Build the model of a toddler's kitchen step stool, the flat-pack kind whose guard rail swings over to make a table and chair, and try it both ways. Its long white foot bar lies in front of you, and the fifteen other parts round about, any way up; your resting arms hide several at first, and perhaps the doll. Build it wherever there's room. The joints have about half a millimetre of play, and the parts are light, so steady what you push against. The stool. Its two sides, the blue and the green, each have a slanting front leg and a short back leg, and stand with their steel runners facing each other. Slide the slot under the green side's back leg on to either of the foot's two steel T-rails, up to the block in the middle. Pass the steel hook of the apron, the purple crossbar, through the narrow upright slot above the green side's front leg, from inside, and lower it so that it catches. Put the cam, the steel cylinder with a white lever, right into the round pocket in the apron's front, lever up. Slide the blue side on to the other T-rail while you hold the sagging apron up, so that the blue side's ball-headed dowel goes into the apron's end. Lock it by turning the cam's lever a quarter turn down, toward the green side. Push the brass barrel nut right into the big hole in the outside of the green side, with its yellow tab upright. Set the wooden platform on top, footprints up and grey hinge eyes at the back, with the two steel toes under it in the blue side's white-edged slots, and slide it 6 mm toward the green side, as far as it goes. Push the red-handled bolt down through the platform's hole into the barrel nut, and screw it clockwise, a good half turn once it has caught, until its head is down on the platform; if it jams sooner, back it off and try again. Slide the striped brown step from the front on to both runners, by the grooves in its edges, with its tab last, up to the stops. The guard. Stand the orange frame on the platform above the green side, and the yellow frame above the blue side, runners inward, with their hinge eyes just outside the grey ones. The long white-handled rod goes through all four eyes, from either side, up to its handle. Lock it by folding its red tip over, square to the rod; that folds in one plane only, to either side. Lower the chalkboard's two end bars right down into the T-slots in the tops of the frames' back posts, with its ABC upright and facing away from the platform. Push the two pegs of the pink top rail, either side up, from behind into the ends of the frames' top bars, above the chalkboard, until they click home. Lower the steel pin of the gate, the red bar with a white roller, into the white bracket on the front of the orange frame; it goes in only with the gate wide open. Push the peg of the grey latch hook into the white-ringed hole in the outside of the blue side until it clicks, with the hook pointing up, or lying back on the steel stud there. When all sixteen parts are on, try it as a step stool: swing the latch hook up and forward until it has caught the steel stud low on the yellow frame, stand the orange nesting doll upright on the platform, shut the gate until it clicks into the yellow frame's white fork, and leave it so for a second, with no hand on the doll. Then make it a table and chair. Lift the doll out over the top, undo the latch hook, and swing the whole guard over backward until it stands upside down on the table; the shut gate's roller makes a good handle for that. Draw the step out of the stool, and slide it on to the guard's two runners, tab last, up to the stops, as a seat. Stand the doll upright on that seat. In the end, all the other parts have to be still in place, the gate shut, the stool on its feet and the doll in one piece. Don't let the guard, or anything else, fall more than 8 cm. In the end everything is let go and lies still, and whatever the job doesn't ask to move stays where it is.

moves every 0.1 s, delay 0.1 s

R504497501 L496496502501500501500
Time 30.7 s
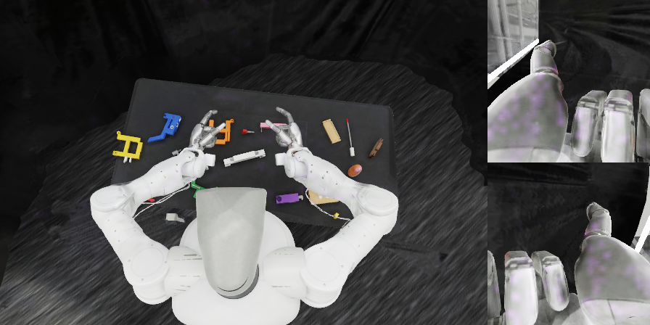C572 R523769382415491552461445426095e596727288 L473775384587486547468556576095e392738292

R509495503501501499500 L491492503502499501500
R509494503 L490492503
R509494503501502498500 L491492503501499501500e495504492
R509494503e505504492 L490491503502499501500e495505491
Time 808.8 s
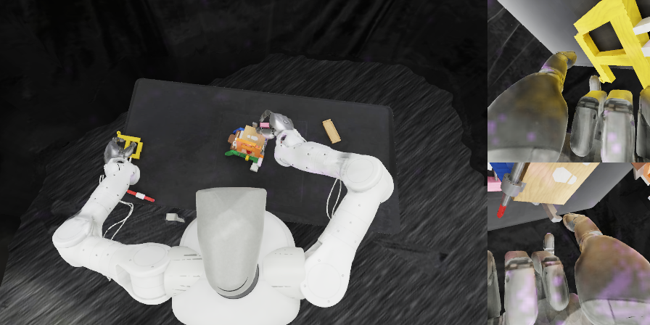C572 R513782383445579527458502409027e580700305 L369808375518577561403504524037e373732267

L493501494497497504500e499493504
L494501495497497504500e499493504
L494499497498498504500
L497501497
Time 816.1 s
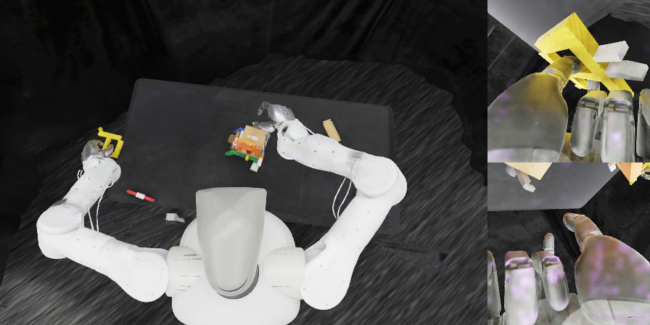C572 R511764381446581522468505405028e583688301 L350800369509586550402498521014e372712272

R497485499501497500500e498488497 L491490497500502496490
R497485499501497499500e497487497 L491490498501502497490
R497486499501497499500 L491491497500502497490
R498486499500497499500 L491491497500502497490
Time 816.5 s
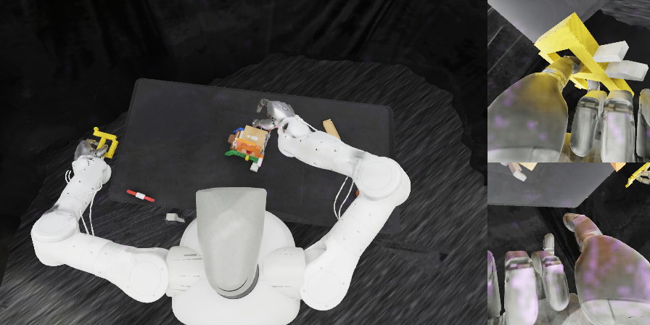C572 R510758381446581521472506404028e583684299 L346796368516585550403504524014e370711268

R498490499 L494493499
R498490499501497499500 L496493499500502497490
R497488498501496499500 L496492498500503496490
R497486499501497499500 L494491498500502496490
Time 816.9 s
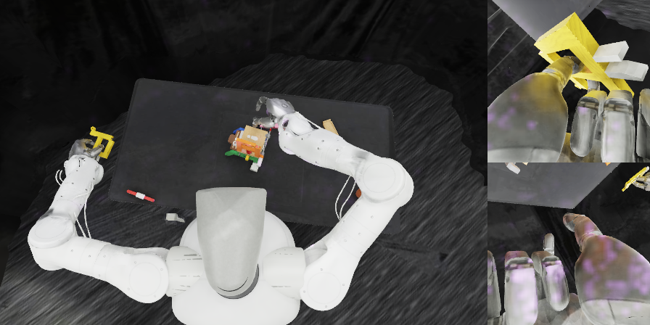C572 R509753380446582519476507403028e583681298 L344793367521585549404508527014e369711265

R497486499501497499500 L495490498500502496490
R497485498501496499500 L495490498500503496490
R497485498501496499500 L495491497500503497490
R497486499501496499500 L495490498500503497490
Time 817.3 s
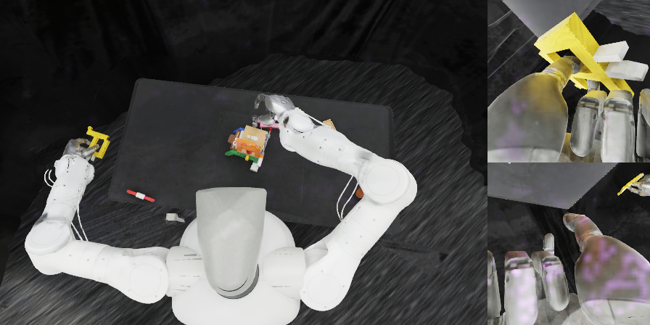C572 R508747380447583517481508402028e584679296 L341790366528584547406514531014e368711262

R497486499500496499500 L495490498500503496490
R498490499 L497494499501501497490
R497490499501498499500 L498494499501501497490
R497488498501496499500 L499492499500503497490
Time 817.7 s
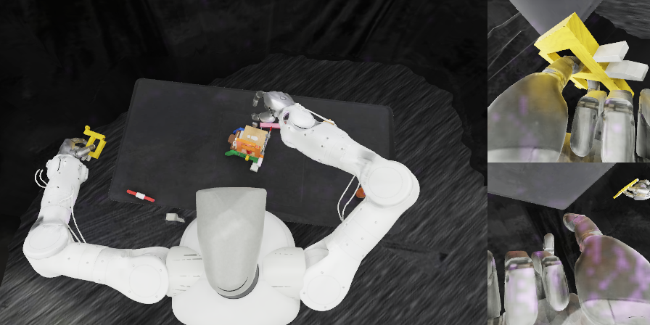C572 R507742379447584515486509401028e584676295 L340787365533582546408518534014e368711260

R496486498501496499500 L498491498500503496490
R497486499501496499500 L498491498500502496490
R496485499501495498500 L498491498500502496490
R496485498501496498500 L498490499500503496490
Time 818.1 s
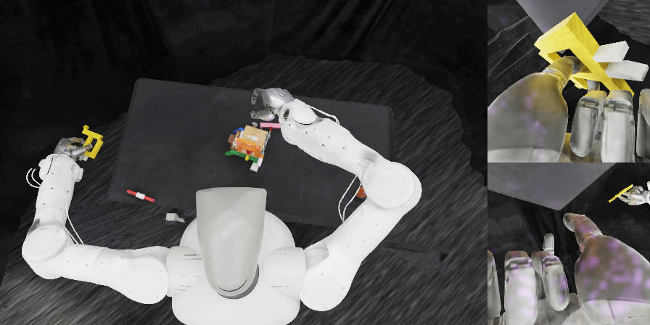C572 R505737379448585513492510401028e584674294 L339783364539581544410523537014e368711259

R496486498501496499500 L498491499500503496490
R496487498501496499500 L499491499501503496490
R496486498501495499500 L501490498501503496490
R496486498501494498500 L501490498500503495490
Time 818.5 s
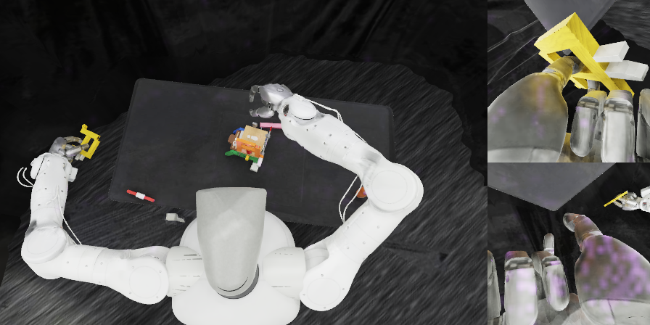C572 R504731378449585510498511401028e583672293 L338780363546578542413528541014e368711259

R496486498501495498500 L501490499500503495490
R495486497501495498500 L502490499500503495490
R495486497501494498500 L502490499500503496490
R495486498501494499500 L502490499500503496490
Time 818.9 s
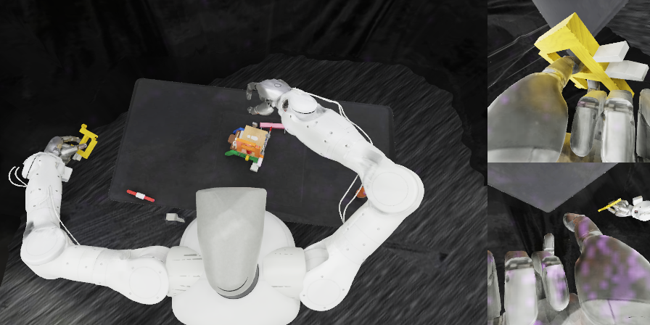C572 R502726377451587507507512401028e582670292 L339776362553575540417535544014e368710259

R496488498501495499500 L502491499500503496490
R495488498502495498500 L504490499500503495490
R494487497502494498500 L507488499500504494490
R494487496501493498500 L507487499501505493490
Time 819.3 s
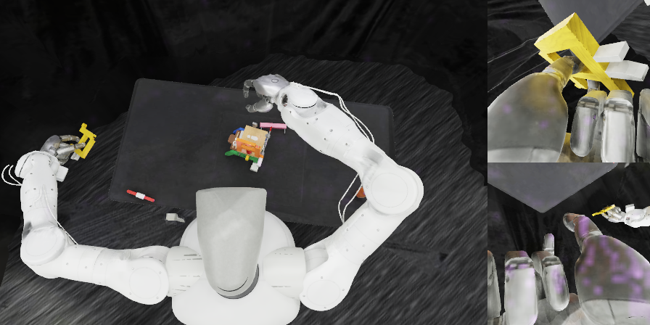C572 R500720376453588505515514402028e581668291 L340772361560572536422541548014e368710259

R494487497501492497500 L507487499501504493490
R494487497502492497500 L507488499500504494490
R496492498501496499500 L504493500500503497490
R496495498501497499505 L506493501500502497490
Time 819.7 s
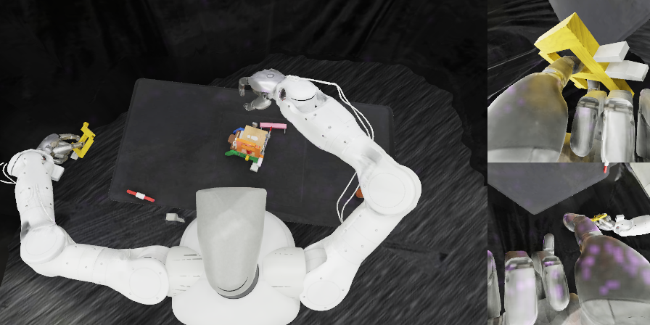C572 R498715375455590502525515404028e579666292 L343767361568566532429547552014e368709260

R495494497501494498505 L509491499500503495490
R494492497501493498500 L510489499500504494490
R494493497501494498500 L510490500500504494490
R495493497501494498500 L511489500500504494490
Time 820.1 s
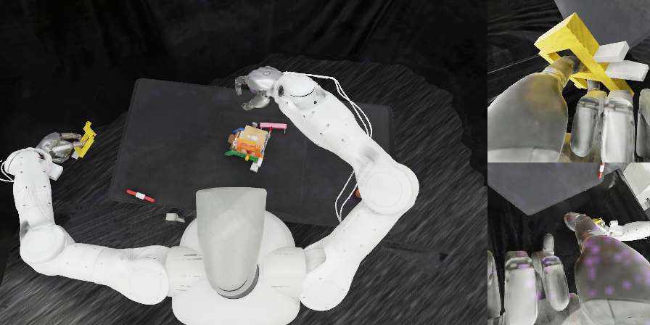C572 R496713374458591499533515407031e577665292 L346764360574561528435552555014e368709260

R496494498501494498500 L509491500500503495490
R496497498501495498500 L509492500500503496490
R495498497501495499500 L511493500500503495490
R495498497501494499500 L512492501500503495490
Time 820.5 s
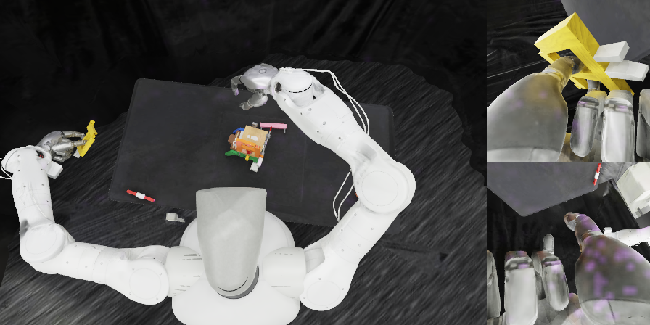C572 R494711373460592497541515410031e574665293 L350760360579556524442557558014e368708261

R495499497501494498500 L512492500500503495490
R495499497501495498500 L513491500500503495490
R495499497501495498500 L512492500500503495490
R496499498501495498500 L510493500501503496490
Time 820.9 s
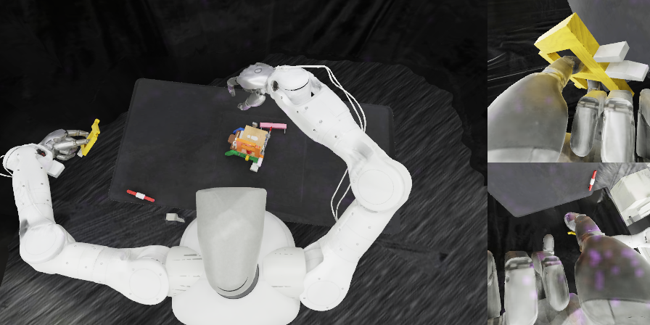C572 R492710372463593496548515414031e572664294 L356757359584550520449561560014e368708261

R496500498501495499500 L511494501500503497490
R496502498501495499500 L513494501500503496490
R496503498501496498500 L513493501500503496490
R496503497501496498500 L513494500500503496490
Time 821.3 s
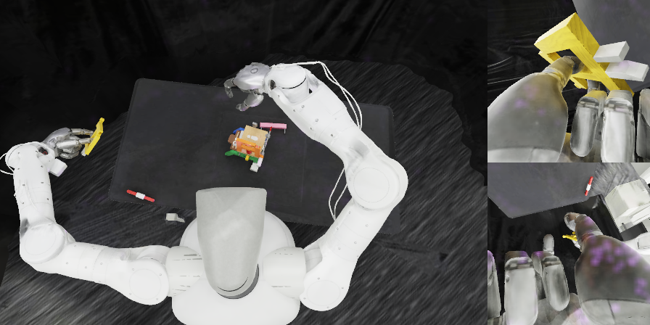C572 R491711371466594495555515418031e571665295 L360755359587546516455564562014e368708261

R496503497500495499500e499506505 L513494500500503495490
R496503498500495499500e499507506 L513494500500502495490
R496502498501495498500 L513494501500503496490
R496502498501496498500 L511494501500502497490
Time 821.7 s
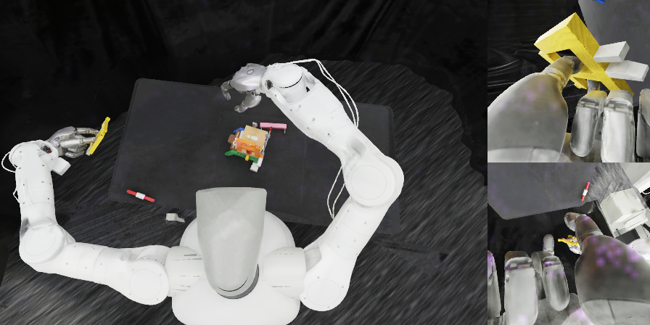C572 R489712370468595493560515422031e570666297 L366753359591540513462567563014e368708261

R497504498500496499500 L512494501500502497490
R497507498500496499500 L512495501501502496490
R497507498501496499500e501508505 L513495501500503496490
R497507498501496499500e502509506 L514495500500503497490
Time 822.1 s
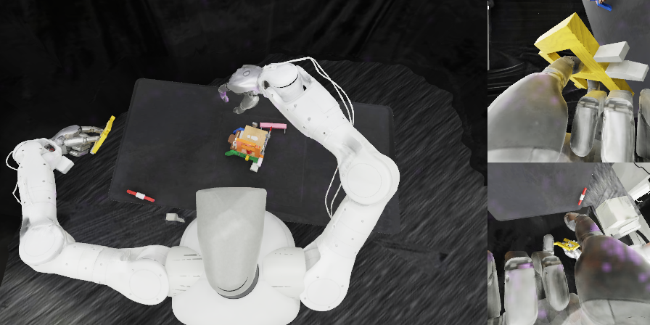C572 R488714370471595492565514426031e568667298 L371751359593536510467569564014e368708261

R497507498501496499500 L514495500500502497490
R496507498501496499500 L513495501500502496490
R496507498500496499500 L513494501500502496490
R497508498500496499500 L514495501500502496490
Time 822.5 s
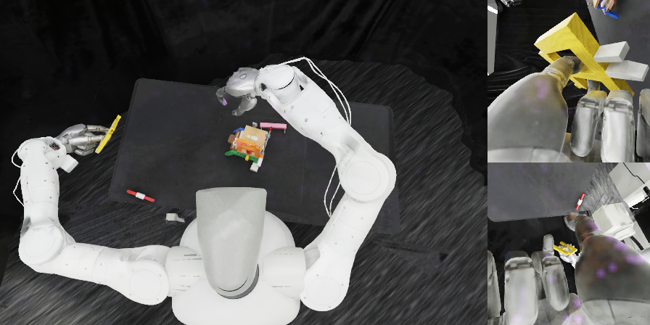C572 R486717369473596492570514430031e568669300 L377749359595531506473571565014e368708261

R498505499 L508497501
R499503499e504508503 L508497501500501498490
R499503499501499499500e505509504 L512496501500502497490
R499504500 L514496501500502497490
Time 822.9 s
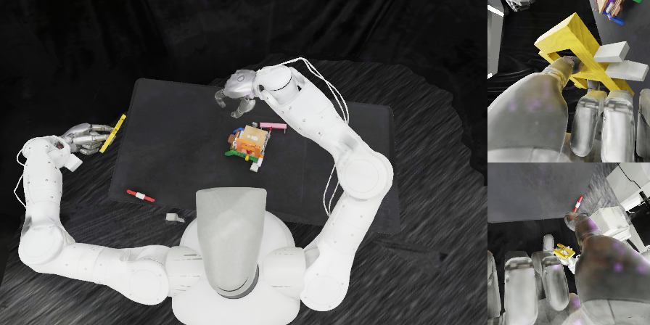C572 R485719368474596491572513432031e568671301 L382747359596527503478572566014e368708261

R499504499500499500500 L514496501500502497490
R499505499500498500500 L513495501500502497490
R499505499 L513496501500502497490
R498504500500498499500 L514496502500502497490
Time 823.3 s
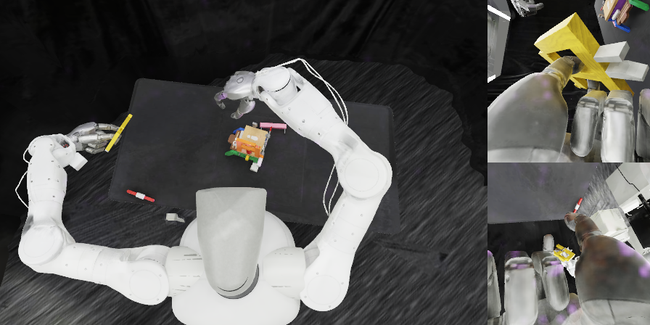C572 R485721368475596491573513433031e568673302 L387746359597523500482573566014e368708261

R498504499 L514496502500502497490
R499503499e504508503 L509497501
Re505508503 L508497501500501498490
L512496501500502497490
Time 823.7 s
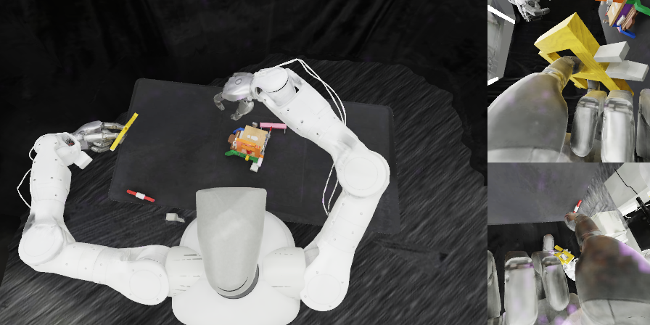C572 R484722368476597491574512434031e568675303 L392745360598520498486574566014e368707261

L514497501500502497490
L514497501500502497490
L514497501500502497490
L514497501500501497490
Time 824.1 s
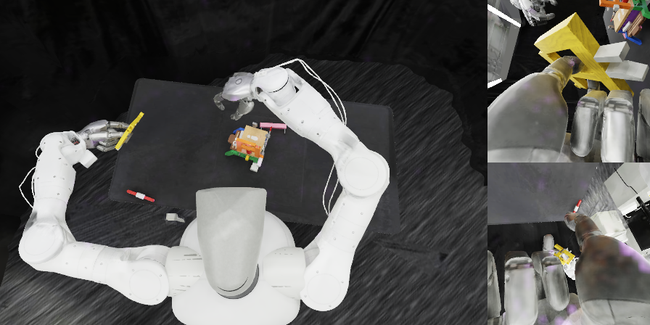C572 R485722368476597491574512434031e568675303 L397743360599516495492575566014e368707262

L514497502500501497490
Re504507502 L513497502500502497490
Re504508502 L509497501
L509498500500501498490
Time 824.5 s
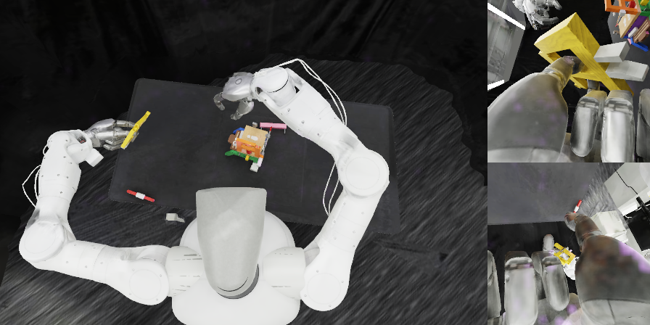C572 R485722368476597491574512434031e569676304 L403742360599512493496575566014e369707263

L512497501500501498490
L514497502500502498490
L514497502500502497490
L514497501500501497490
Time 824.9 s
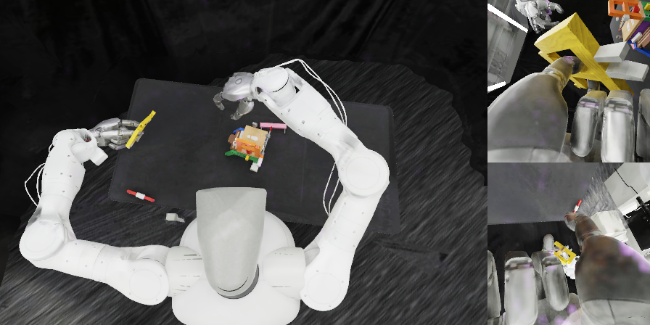C572 R484722368476596491574512434031e569677304 L408741360599509490500575566014e369707264

L514497501500501497490
L514497501500502497490
Re503507502 L514497502500502497490
Re504507502 L509498501
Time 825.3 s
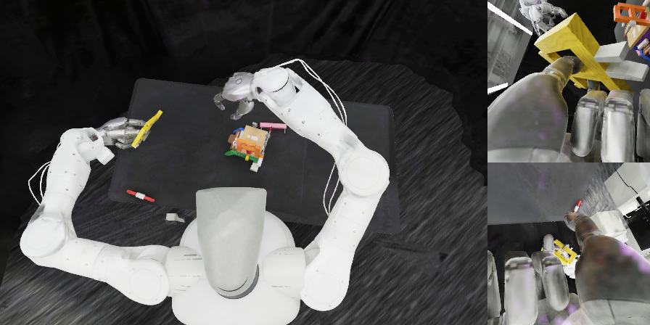C572 R485722368476597491574512434031e569677304 L414741360599505488504575565014e369706265

L509498501500501499490
L512497502500501498490
L515497502500501497490
L514498501500502497490
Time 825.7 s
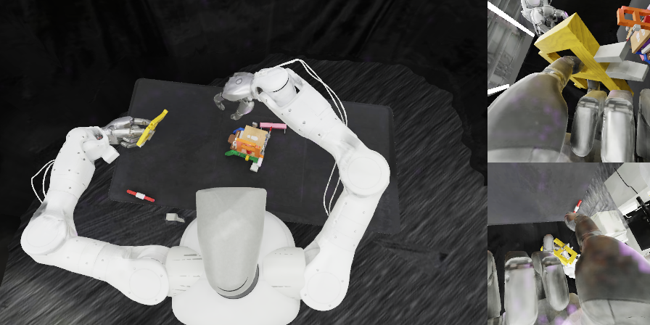C572 R485722368476597491574512434031e570678304 L418740361599503486507576565014e370706266

L514497501500502498490
L515497502500502498490
L514497502500501497490
L514497501500501497490
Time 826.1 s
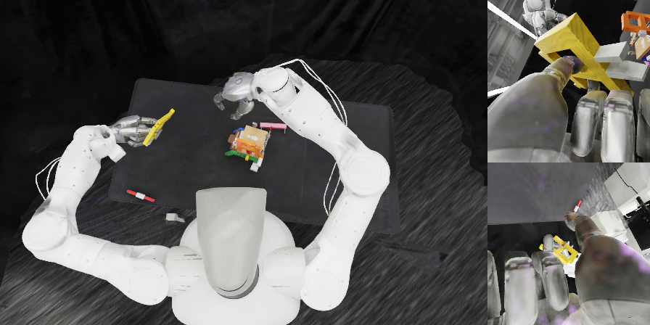C572 R485722368476597491574512434031e570679304 L424739361599499484511575565014e370705269

Re503506502 L509498501
Re503507502 L509498502501501498490
L512498502
L514498501500501498490
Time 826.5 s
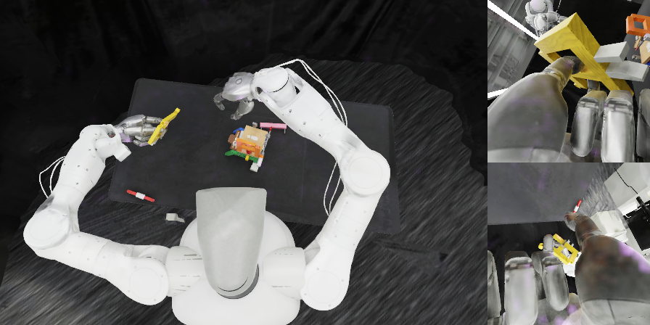C572 R485723368476597491574512434031e571680305 L429738361598497482514575565014e371705270

L514498501500502497490
L515498502500502497490
L515498502
L514498502500501498490
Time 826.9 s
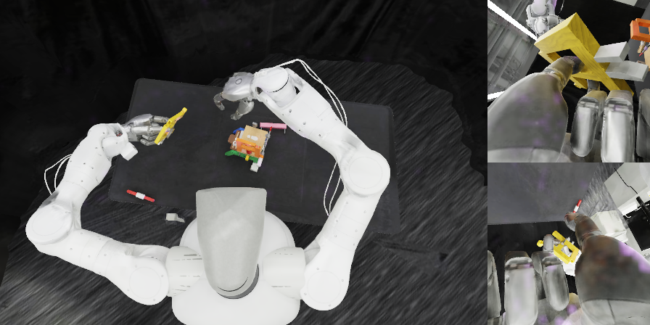C572 R484722368476597491574512434031e571680305 L435738362598494480518574564014e372704273

L514497501500502497490
L509498501
L509498501
L513498502500501498490
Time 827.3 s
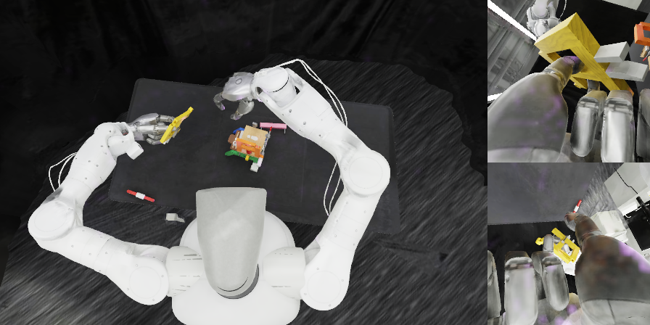C572 R485722368476597491574512434031e571681305 L440737362597491478521574564014e373704275

Re502506501 L515498502
Re502506502 L514499502500501498490
L514498502500501497490
L514498501
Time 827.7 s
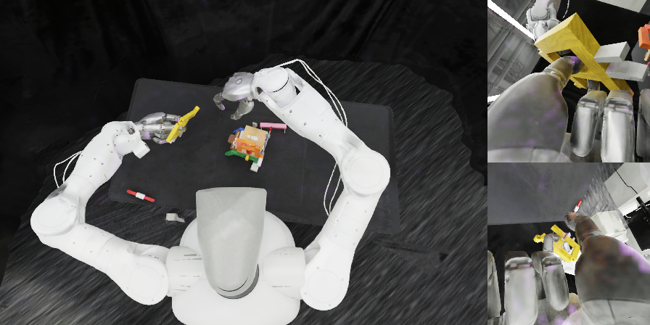C572 R485723368476597491574512434032e571682305 L445737362597489477524574563014e374704278

L514498501500501498490
L515498502500502498490
L510499501
L509499501500500498490
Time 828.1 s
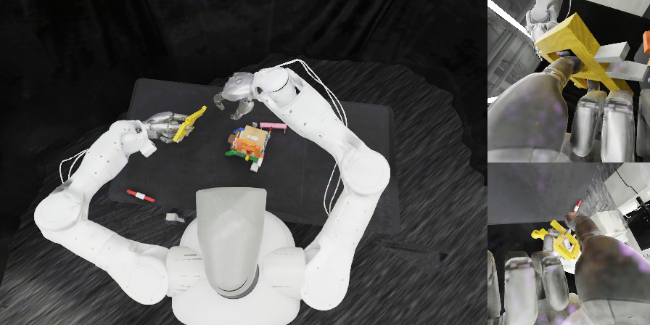C572 R484722368476597491574512434032e571682305 L451736363596487475527573563014e376703281

L512499502
L514499502500501498490
L514499502
L515499502500502498490
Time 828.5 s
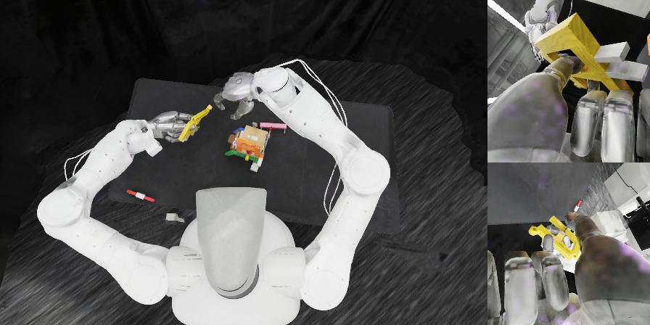C572 R485722368476597491574512434032e571682305 L456736363595484474529573562014e377703283

L515499502
Re502506501 L514499501500501498490
Re502506501 L514499502
L509499501
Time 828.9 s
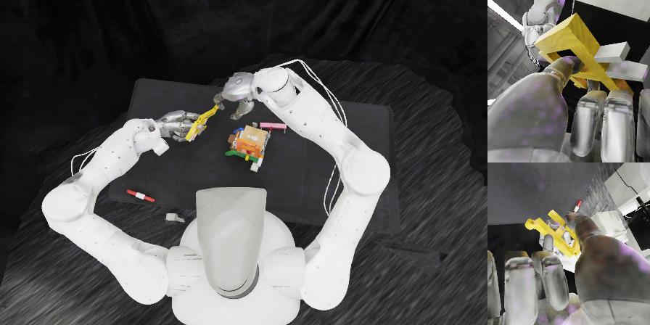C572 R485722368476597491574512434032e572683305 L462736364594482472532572562014e380703286

L509499501500501498490
L512499502
L513499501
L511499502500501499490
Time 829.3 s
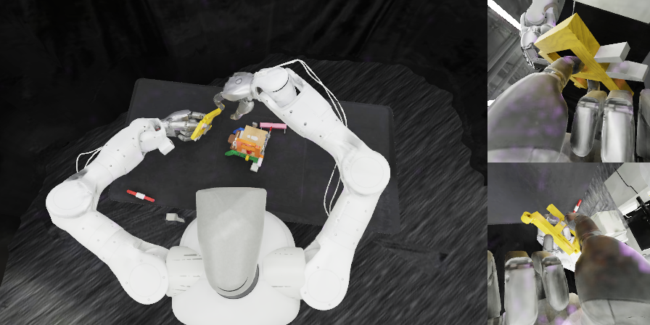C572 R484722368475596491574513434032e572683305 L466736364594481471533572561014e381703289

L510500502
L510500501499501498490
L509499501
L508499501
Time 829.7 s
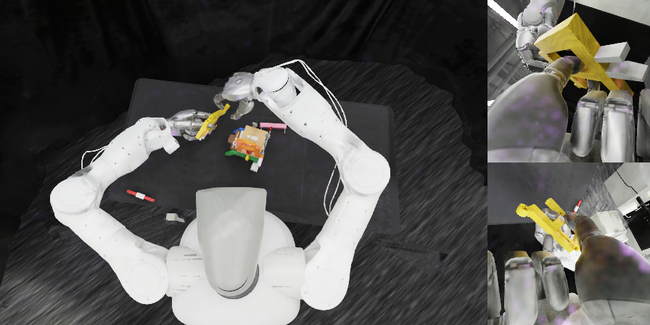C572 R485722368476597491574512434032e572684305 L471736364593479470535572560014e383704291

L507499501
L506499501
L506499501500500499490
L505499501
